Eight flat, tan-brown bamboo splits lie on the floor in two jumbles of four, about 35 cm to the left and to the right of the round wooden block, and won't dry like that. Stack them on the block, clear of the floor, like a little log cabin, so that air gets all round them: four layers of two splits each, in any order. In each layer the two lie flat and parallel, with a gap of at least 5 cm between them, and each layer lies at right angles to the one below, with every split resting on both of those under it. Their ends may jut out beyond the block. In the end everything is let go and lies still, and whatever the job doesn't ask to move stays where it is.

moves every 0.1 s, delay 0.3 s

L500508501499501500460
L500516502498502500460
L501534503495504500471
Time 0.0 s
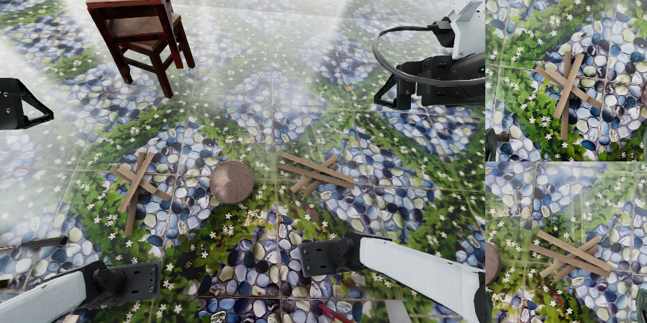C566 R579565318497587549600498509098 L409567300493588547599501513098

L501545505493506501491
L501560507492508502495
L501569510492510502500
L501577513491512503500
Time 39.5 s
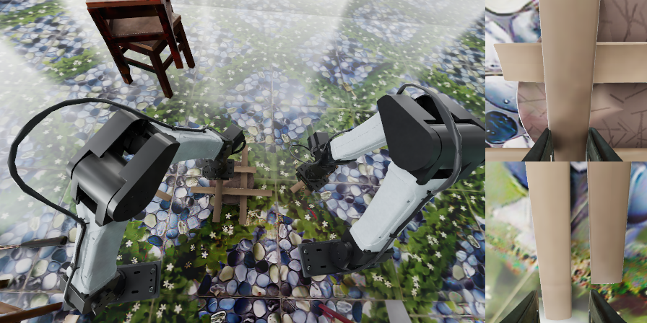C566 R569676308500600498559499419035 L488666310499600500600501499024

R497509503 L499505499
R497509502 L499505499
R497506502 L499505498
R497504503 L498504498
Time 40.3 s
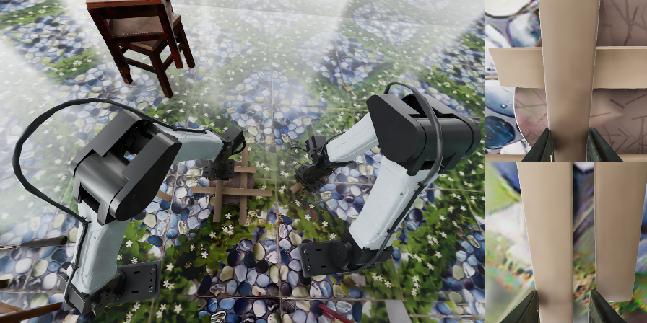C566 R569679308500600499559499419035 L488667310499600500600501499024

R497504501
R497504501
R497504501
R497504501
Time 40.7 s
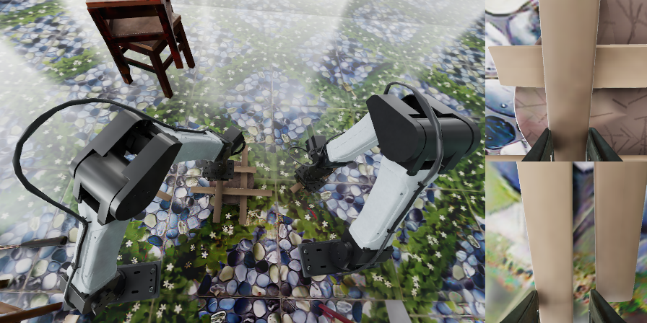C566 R569679308500600498559499419035 L487667310499600500600501499024

R497504501
R497504501
R497504501
R498500501
R500496501
R499495502
R497495505
R497498505
R498500505
R497502505
R497504505
R498504505
R498505505
R498504504
R498504504
R498504504
R498504504
R498504504
R498504504
R498504504
R498504504
R498504503
R498504504
R498504504
R498504504
R498504504
R498499504501499501505
R498494504501499501505
R496494505
R495495508
R495495508
R495495509
R495495509
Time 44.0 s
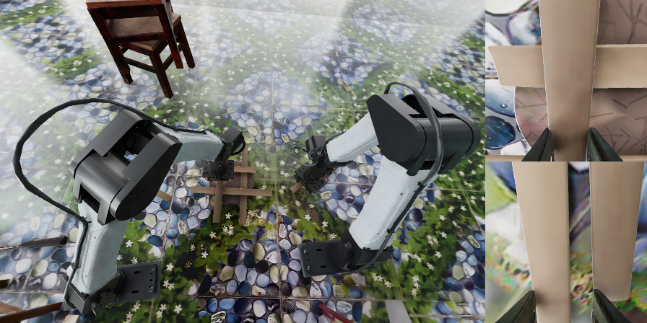C566 R569679308501600498559498419039 L487667310499600500600501499024

R495495508
R495495509
R495495508
R495495508
R497496504
R499497502
R499497501
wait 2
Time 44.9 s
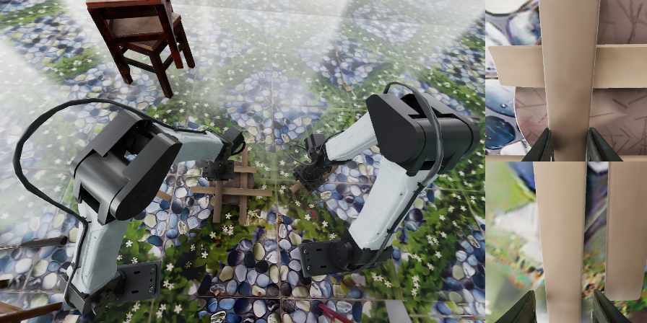C566 R568678310499600500560500420039 L487667310499600500600501499024

hold
hold
hold
hold
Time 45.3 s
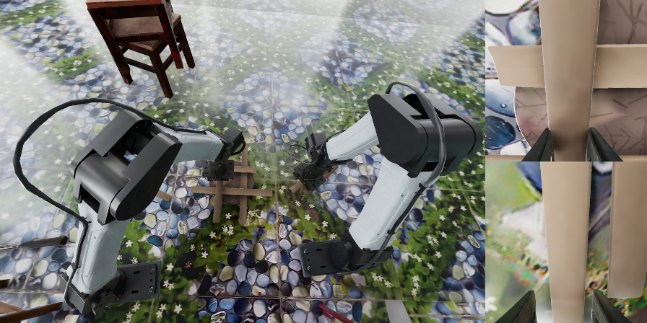C566 R567678310499600500560500420039 L487667310499600500600501499024

hold
R501503500
R501506500
R501508500
R501510500
R501510500
R501510498
R501508498
R501507499
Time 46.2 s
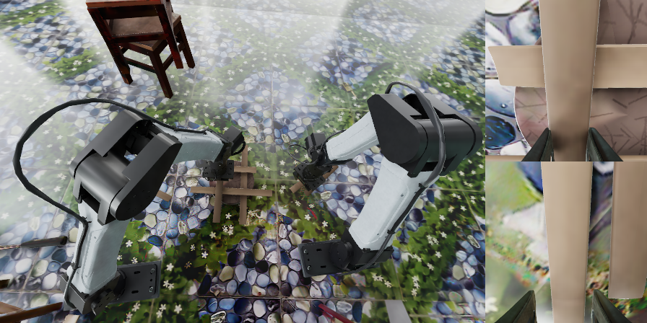C566 R567678310499600500559501420039 L487667310499600500600501499024

R501507498
R501507498
R501506498
R501504499
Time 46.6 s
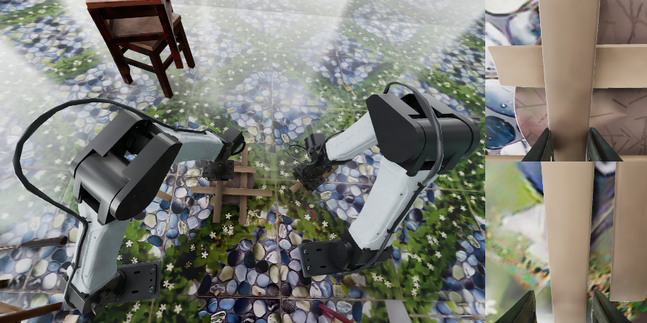C566 R567679311499600500559501420039 L487667310499600500600501499024

hold
hold
hold
hold
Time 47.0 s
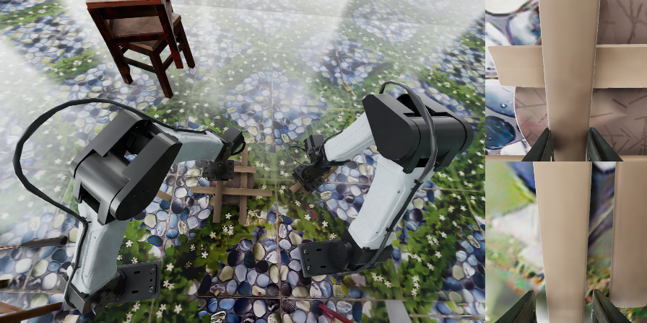C566 R567680310499600500559500420039 L487667310499600500600501499024

hold
R500500499500500500460 L500500500501501500526
R500500499500500500460 L500500500501501500526
R500500499500500500477 L500500500501500500522
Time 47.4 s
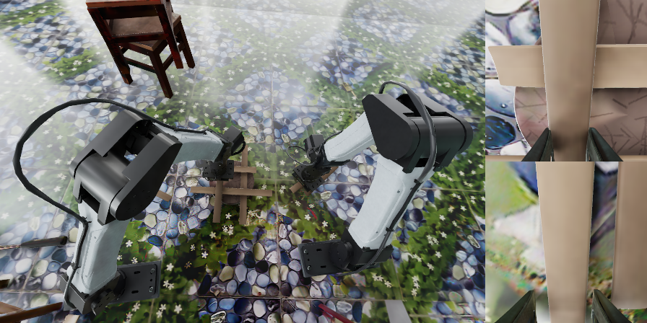C566 R567680310499600500559500420039 L487667310499600500600501499024

R500500499500500500477
R500500499500500500477
hold
R500493499 L501491501
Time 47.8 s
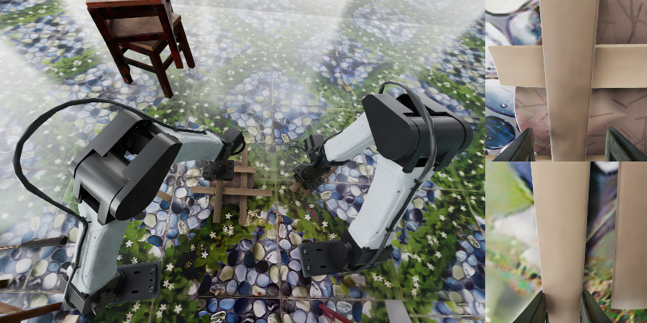C566 R567680310499600500559501420024 L487667310499600500600501499049

R500486499 L501483502
R500470498 L491470501501496499500
R500454499 L482457501501491499500
R488441495500490500490 L457456501502481499500
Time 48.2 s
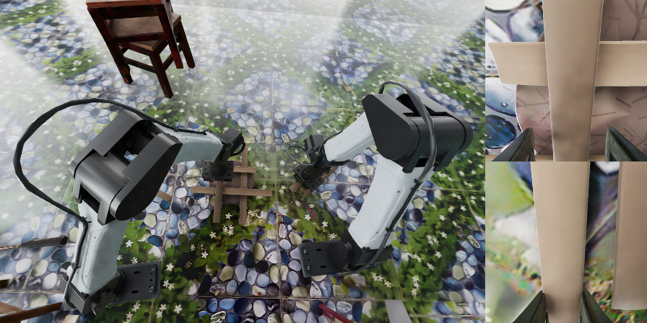C566 R567680310499600500559500420024 L487668309499600499600501499049

R477437487498481499490 L435463503502472499500
R458451475495474499490 L417479500500465500500
R445464468494471498490 L415489500500464500500
R439480465495471498490 L419493502502464499500
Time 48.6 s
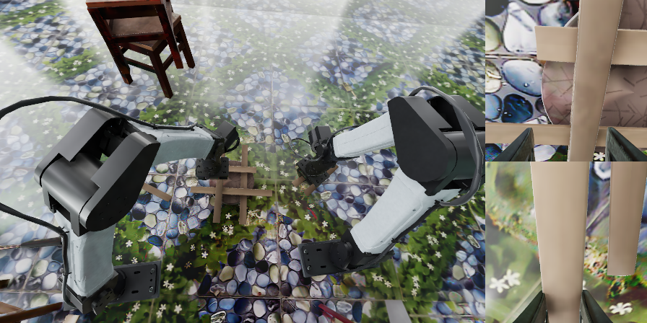C566 R564664312499600504564504423024 L477657308499600500599501512049

R437488466496472498490 L422492504504465499500
R437492472499475499490 L423491507505466499500
R435493477500476500490 L422492508505466499500
R435498478500477500490 L422500506505466500500
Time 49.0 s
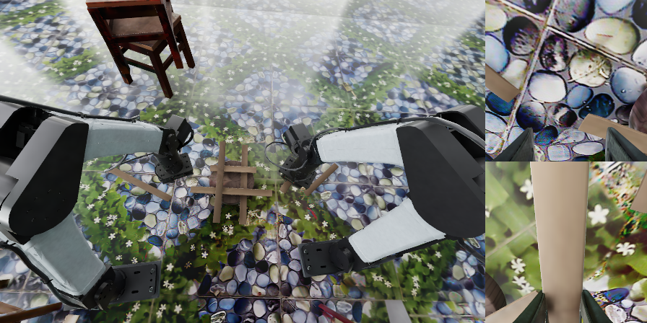C566 R544657301499600499587500451024 L448657306498600495587504549049

R436504477499477499490 L422508504504466500500
R447510479499480499490 L440519503503471500500
R457514483500483499490 L456529503502476500500
R475514491500489499490 L477530503501483500500
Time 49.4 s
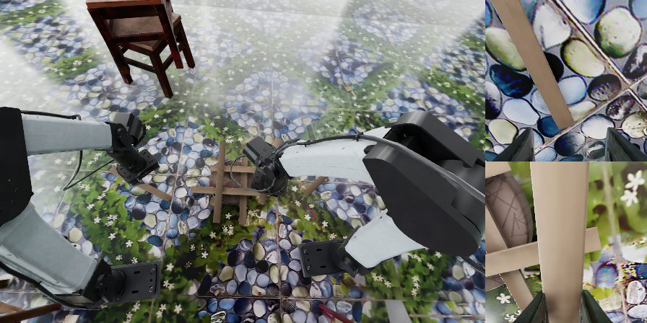C566 R522657294499600500598501480024 L421657306499600498562502578049

R485512497500492500490 L489523506502488500500
R492506503501496501490 L495511509504492501500
R494501504501497502490 L495504508503494501500
R494498504502498502490 L496502505502496500500
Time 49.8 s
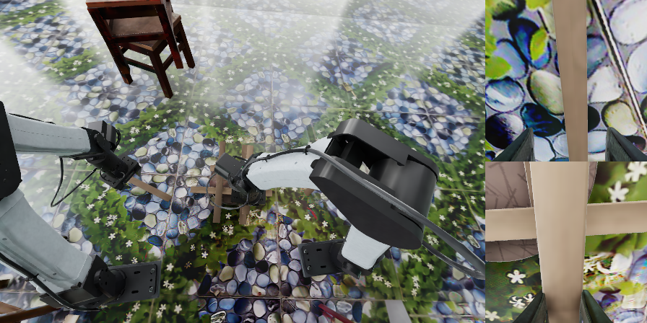C566 R512662288502600498600498495024 L411666305500600496546503589049

R495498503 L497501502501497500500
R496498503 L497501501
R497498503 L497501500
R497498503 L498502499
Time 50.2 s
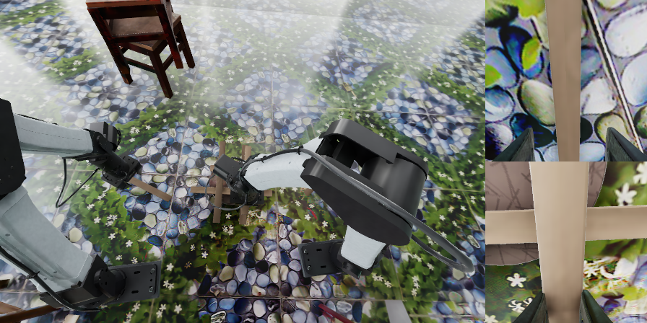C566 R511663288501600498600499496024 L410667307499600499543501590049

R497498502 L498501499
R498498502
R499498502
hold
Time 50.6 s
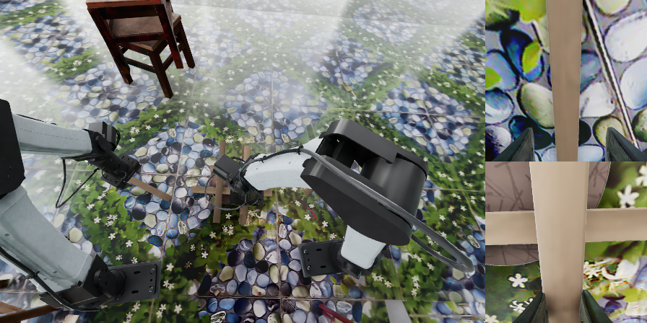C566 R511663289500600499600500497024 L410667307499600500541501591049

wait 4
R500504499 L501509500
R499508499 L502517500
R499512498 L502521500
R501513497 L501517501
R502514496 L501512503
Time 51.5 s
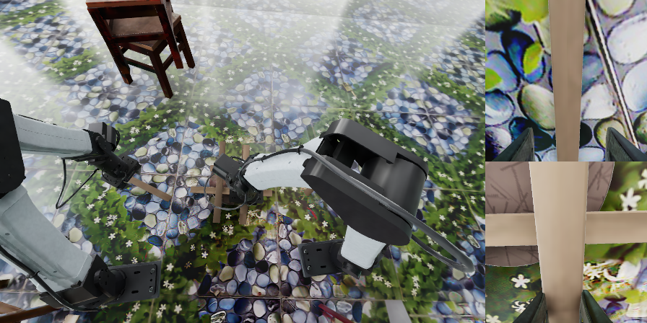C566 R510663289499600500600501497024 L409669307499600499541501591049

R503513495 L501510504
R504513494 L501510503
R505513494 L502510502
R505512494 L502508502
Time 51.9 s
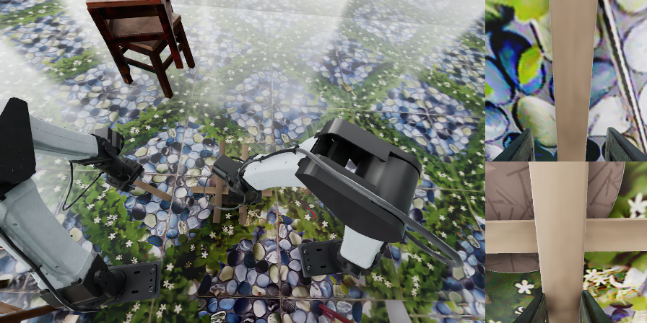C566 R509665290498600500600502497024 L409674307500600499541501591049

R506512493498500498490 L502508502
R507512493498500497490 L501507502
R507511493498500497490 L502505502
R507510493498500497490 L502503502
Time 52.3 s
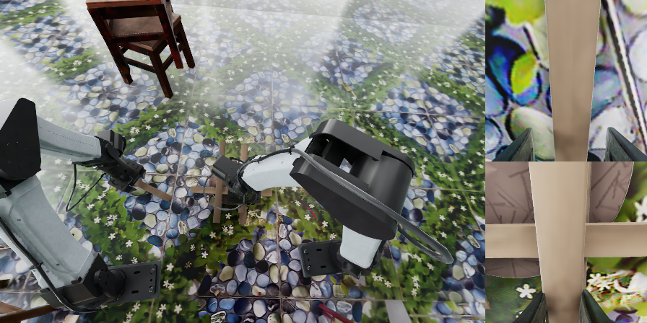C566 R508666290498600501600502498024 L410677307500600499541501591049

R506508493 L501501502
R505507494 L502501502
R505507494 L502501501
R505506495 L502501501
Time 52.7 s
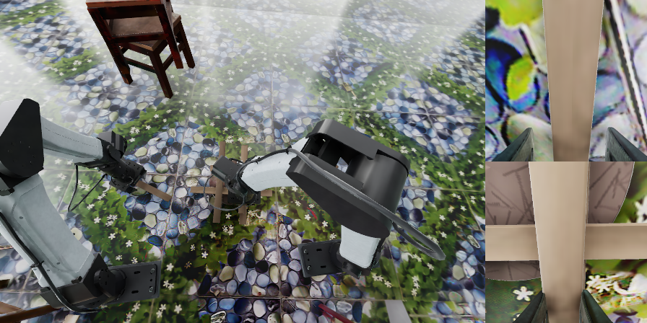C566 R509667290498600500600502498024 L409679307499600499541501591049

R505504496 L502500501
R503502497
R502501499
hold
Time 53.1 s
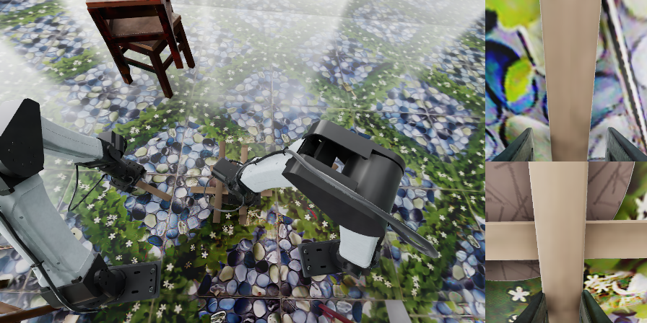C566 R510669289500600499600500498024 L409679307499600499541501591049

hold
hold
R501500500500501500527 L500500500500500500460
R500500500500501500527 L500500500500500500460
R500500500500501500522 L500500500500500500470
